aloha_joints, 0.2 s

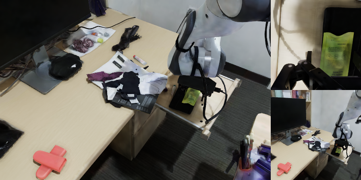R joints -28 47 -12 -120 32 163 18, 376 -369 -41, -2 1 -100, 99 11 -2, 75. Camera 238 341 763, 35 -57 -75, -85 -52 0
[-0.484, 0.815, -0.209, -2.102, 0.556, 2.852, 0.309, 0.86]

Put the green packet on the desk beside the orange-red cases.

[-0.509, 0.854, -0.186, -2.063, 0.566, 2.879, 0.301, 0.86]
